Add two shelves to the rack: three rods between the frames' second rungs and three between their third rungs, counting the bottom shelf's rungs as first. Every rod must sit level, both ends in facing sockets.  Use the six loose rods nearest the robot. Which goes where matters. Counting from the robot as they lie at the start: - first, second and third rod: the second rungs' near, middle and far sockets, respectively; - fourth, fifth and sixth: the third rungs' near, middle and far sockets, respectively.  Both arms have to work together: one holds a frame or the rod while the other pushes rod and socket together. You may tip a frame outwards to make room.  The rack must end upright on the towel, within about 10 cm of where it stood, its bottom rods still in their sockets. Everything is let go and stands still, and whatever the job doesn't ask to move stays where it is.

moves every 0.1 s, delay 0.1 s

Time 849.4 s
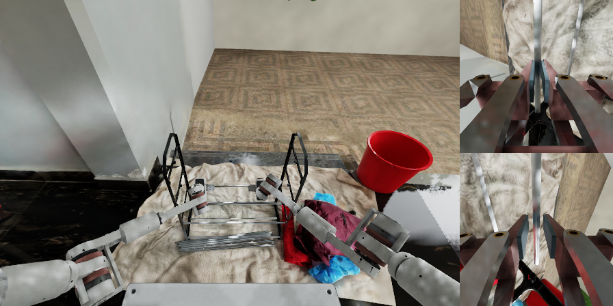C545 R540722411512573567496433574019e582632293 L470719407498579561503561421008e417634292 E500545

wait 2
R501500501500500500495
R501500500500500500495
R500500500500500500495
R500501500500500500495
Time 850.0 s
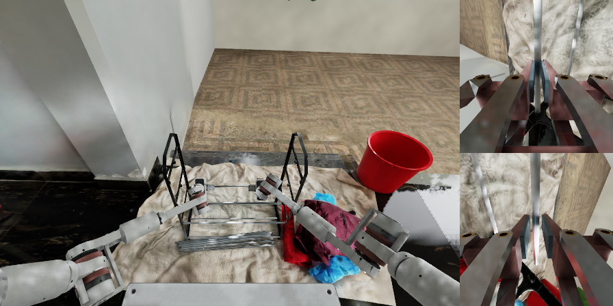C545 R540722411512573567497433574015e582632293 L470719407498579561503561421008e417634292 E500545

R500500500500500500495
R500500500500500500495
R500500500500500500495
R500500500500500500495
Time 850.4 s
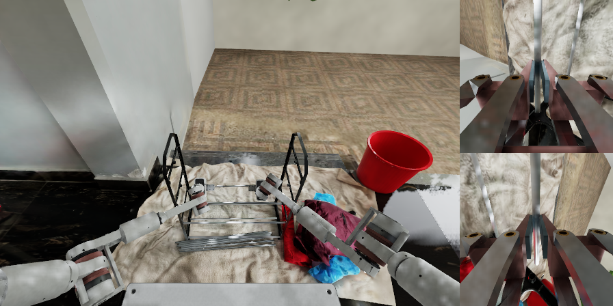C545 R540722411512573567497433574008e582632293 L470719407498579561503561421008e417634292 E500545

R500500500500499500495
R500500500500499500495
R501501500500500499508
hold
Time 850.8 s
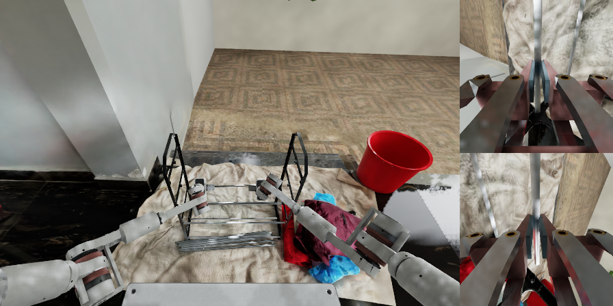C545 R540722412512573567497433574008e583632293 L470719407498579561504561421008e417634292 E500545

hold
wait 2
L500500500500500499515
L500499500500500499515
L499500500500500500513
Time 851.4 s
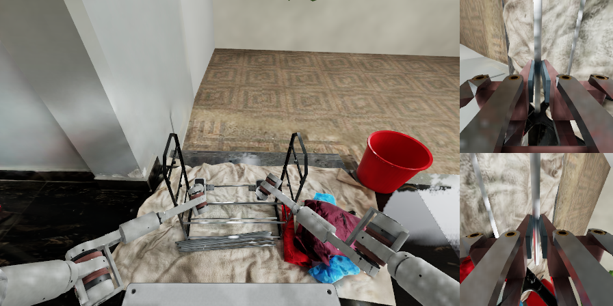C545 R540722412512573567497433574008e582632293 L470719407498579561504561421019e417634292 E500545

hold
hold
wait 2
L501499498
L500497497
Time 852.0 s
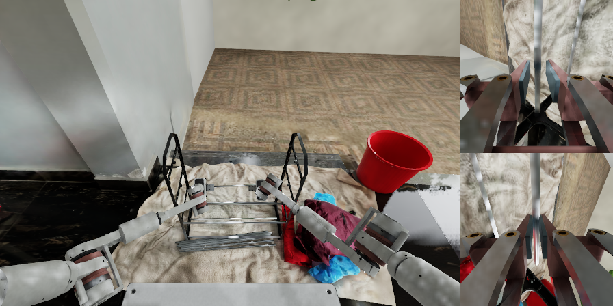C545 R540722412512573567497433574008e582632293 L471719406499579561504561421021e416634292 E500545

L500493495
L500490493
L500490491
L500492492
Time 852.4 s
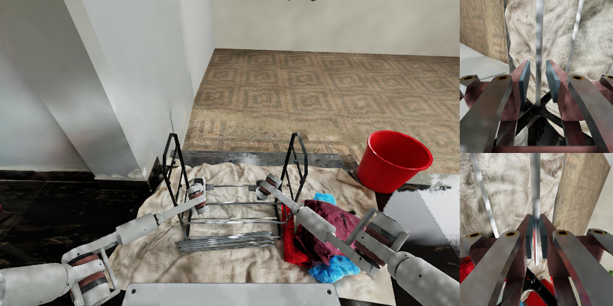C545 R540722412512573567497433574008e582632293 L470715404499579561505561421021e414635290 E500545

L500492492
L501490492e499507490
L501490491e500507489
L501490491
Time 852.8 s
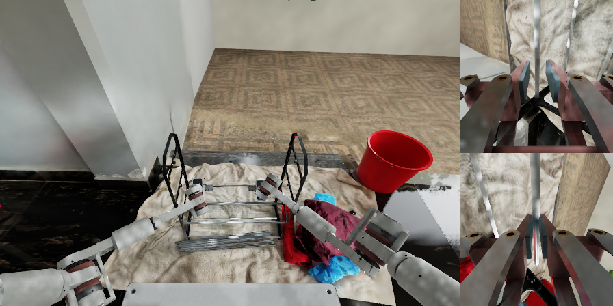C545 R540722412512573567497433574008e582632293 L470712400499579561504561421021e412637287 E500545

L500489491
L500494495
hold
hold
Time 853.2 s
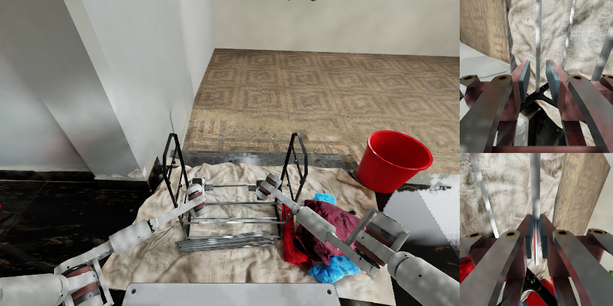C545 R540722412512573567497433574008e582632293 L470708398499579561505561421021e411638286 E500545

hold
L508493502500502500500e501498503
L530474507501508498500e505493511
L558447512503515495500e508486520
L583421512504522493500e513479528
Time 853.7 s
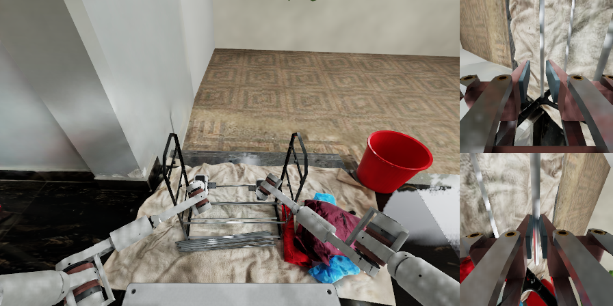C545 R540722412512573567497433574008e582632293 L482699400508578562497562421021e413635290 E500545

L599401504506528492500e517472533
L607387490509532492500e518467535
L607382473511535494500e519464535
L599385458512536495500e519462533
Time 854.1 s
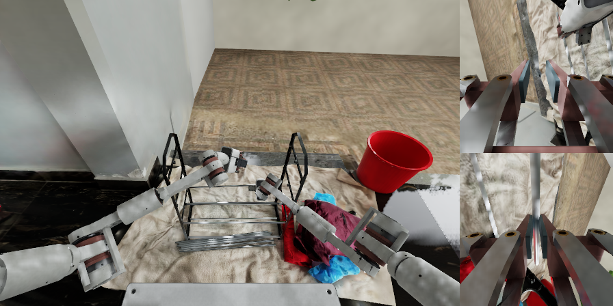C545 R540722412512573567497433574008e582632293 L527654396545569557469571437021e420623303 E500545

L585395447513534496500e517463528
L567413445512529498500e515467523
L547436452510523499500e512474516
L526462469507514499500e506485509
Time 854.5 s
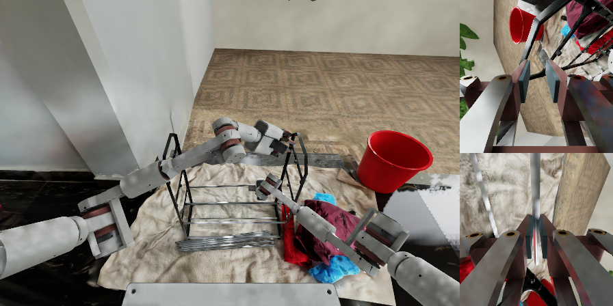C545 R540722412512573567497433574008e582632293 L557616373570558542451581469021e426611312 E500545

L509486488502505499500e502494503
L502498498
hold
hold
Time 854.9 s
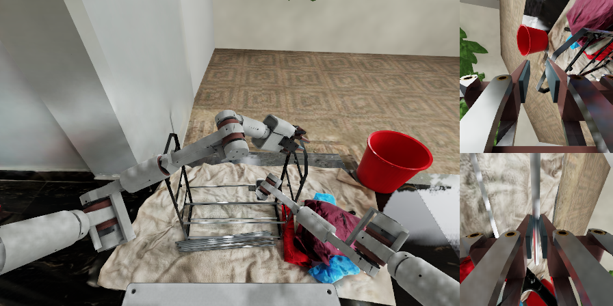C545 R540722412512573567497433574008e582632293 L559613370572557539450582472021e427608314 E500545

hold
L500500500500500500479
L500500500500500500479
L500500500501500500489
hold
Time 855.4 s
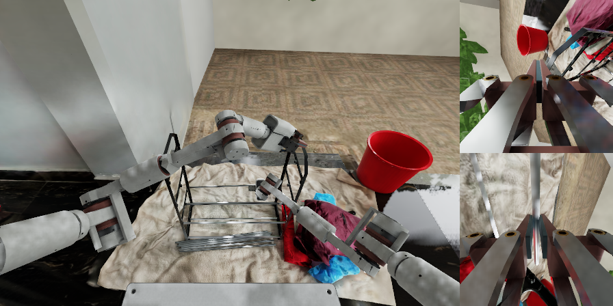C545 R540722412512573567497433574008e582632293 L559613370572557540450582473000e427608314 E500545

hold
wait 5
L501502506
L503504511
L504505513e512504495
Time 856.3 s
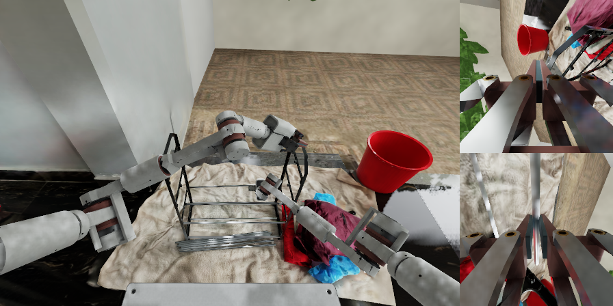C545 R540722412512573567497433574008e582632293 L560615372572557540449582473000e428608313 E500545

L504505512e514505493
L505505510
L504505511
L504505512
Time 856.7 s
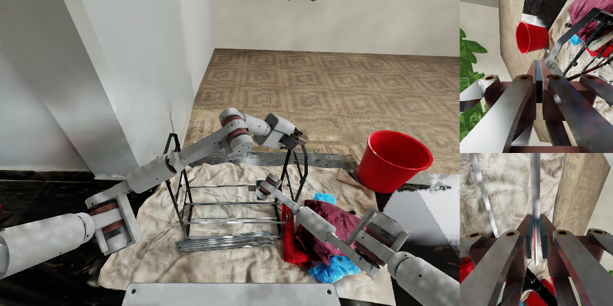C545 R540722412512573567497433574008e582632293 L561617377572557540449582473000e431608313 E500545

L504505512
L504504511
L504504509
L502503507e507499498
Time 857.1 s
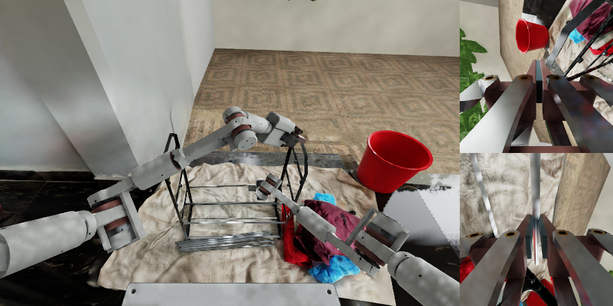C545 R540722412512573567497433574008e582632293 L563619382572557540449582473000e433607313 E500545

L502503506
L503504506
L502504506
L502504505
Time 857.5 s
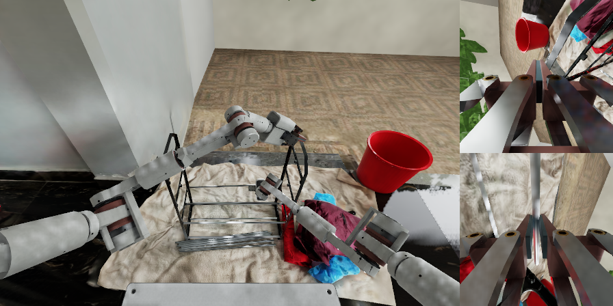C545 R540722412512573567497433574008e582632293 L564620384571557540449582473000e434607313 E500545

L502503505
L501503504
L501503504
L500504502
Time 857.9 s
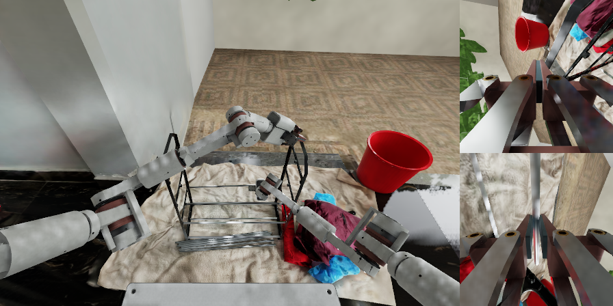C545 R540722412512573567497433574008e582632293 L564622386572557540449582473000e435606313 E500545

L500503500
L500503499
L500504499
L499504500
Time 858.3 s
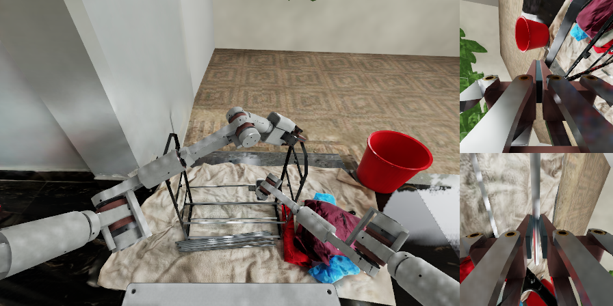C545 R540722412512573567497433574008e582632293 L565622386572557540450582473000e435607312 E500545

L499504500
L499503499
L499504499
L499505499
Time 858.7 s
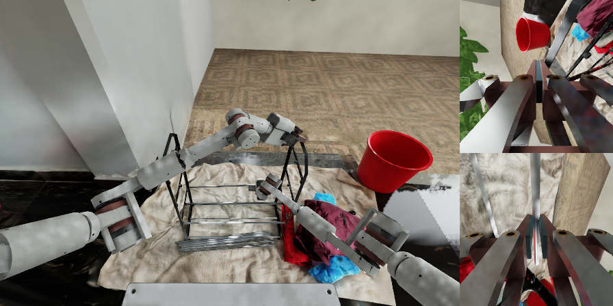C545 R540722412512573567497433574008e582632293 L565622386572556540451583474000e435608312 E500545

L499505499
L498506499
L498505499
L499504499
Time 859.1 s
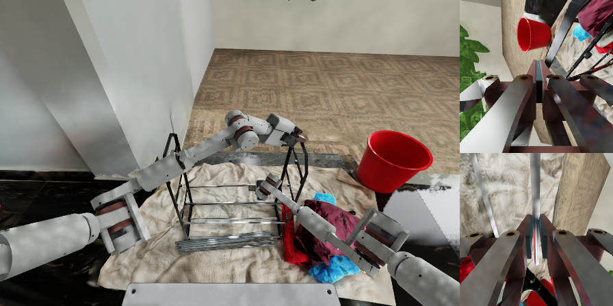C545 R540722412512573567497433574008e582632293 L565622386573555540451583474000e434608312 E500545

L499504499
L499504500
L499504500
L499503499
L499503499
L499504500
L499504500
L499504499
L499504499
L499503500
L499503500
L499504499
R500499499 L499504499
R500498497 L499504500
R500499498 L499503500
R500499498500501500500 L499503500
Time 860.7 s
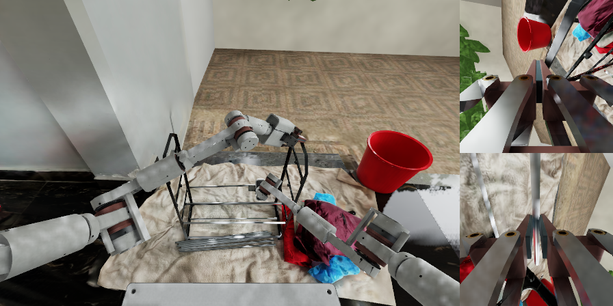C545 R540722411512573567497433574008e583632293 L565622386573555540451583474000e434608312 E500545

R500498497 L499504500
R500499497 L499504499
R500499497500501499500e496503496 L499504499
R501498497e495502496 L499503499
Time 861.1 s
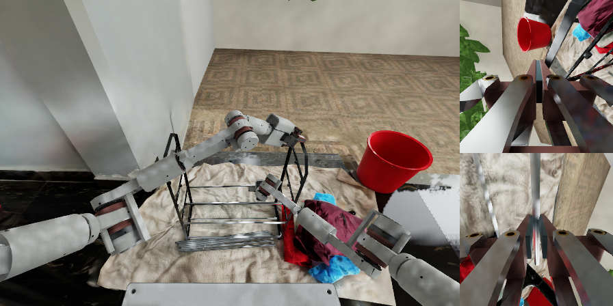C545 R541721410514573567497432573008e583633292 L565622386573555540451583474000e434608312 E500545

R499500496 L499503500
R499499497500501500500 L499504500
R500499497 L499504500
R500499498 L499504499
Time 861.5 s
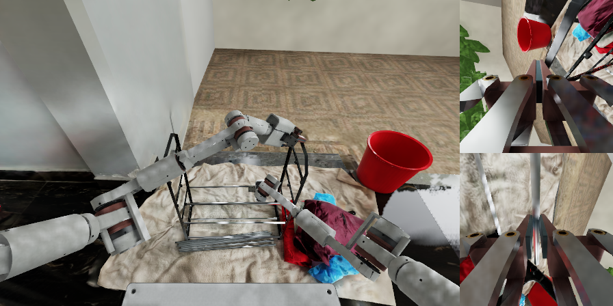C545 R540721409515573567498432574008e582633291 L565622386573555540451583474000e434608312 E500545

L499504500
L499503500
L499503499
L499504499
L499504500
L499503500
L499503499
L499504499
L499504500
L499504500
L499504500
L499503499
L499503499
R499499499500501500500 L499503500
R499499498 L499504500
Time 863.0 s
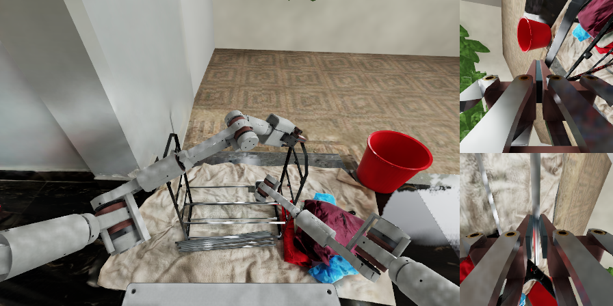C545 R541720408515573567498433574008e583634291 L565622386573555540451583474000e434608312 E500545

R500500497 L499504500
R500499497500501500500 L499503499
R499499497 L499503499
R499499498500501499500 L499504500
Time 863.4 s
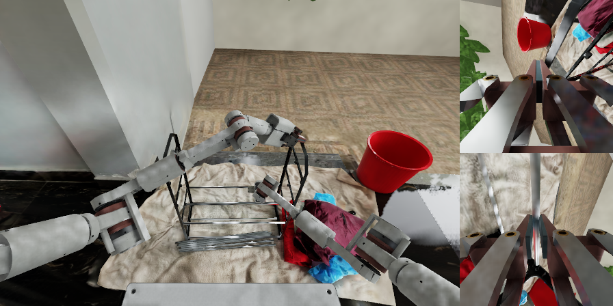C545 R540720407516573567498433574008e582634290 L565622386573555540451583474000e434608312 E500545

L499504500
L499504500
L499503499
L499503499
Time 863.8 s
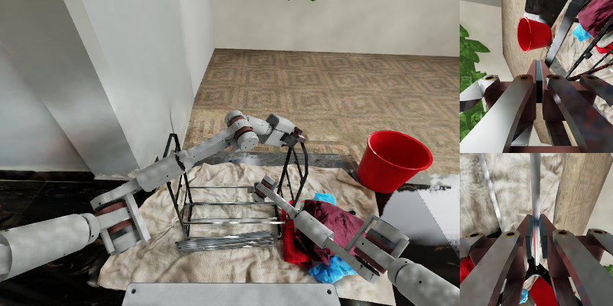C545 R540720407517573567499433574008e582634290 L565622386573555540451583474000e434608312 E500545

L499504500
L499504500
L499503499
L499503499
L499504500
L499504500
L499504499
L499504499
L499504500
R502501500 L499503500
R502501500 L499503500
R502500500 L499504500
R503500500 L499504499
L499504499
L499503500
L499503500
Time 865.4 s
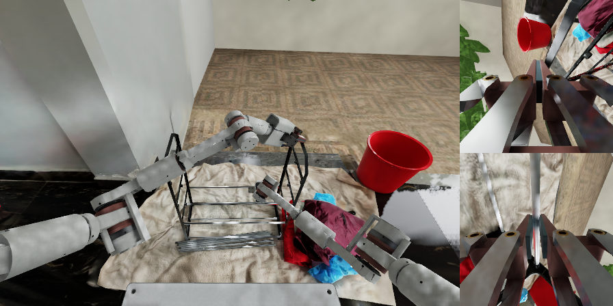C545 R541720407517573567499433574008e583634290 L565622386573555540451583474000e434608312 E500545

L499504499
L499504499
L499503500
L499504500
L499504499
L499503499
L499503500
L499504500
L499504500
L499503499
L499504500
R501500500 L499504500
L499503499
R501500500 L499503499
L499504500
L499504500
L499504500
L499504500
L499504499
L499503499
L499503500
L499504500
L499504499
L499503499
L499504500
L499504500
L499504499
R501500500 L499503499
L499504500
R501500500 L499504500
R501500500 L499503499
L499503499
L499504500
L499504500
L499504500
L499504500
L499503499
L499503499
L498504500
L499504500
L499503500
L499504499
L499504499
L499504500
R500500500500500500514 L499503500
R500500500500500500512 L499503500
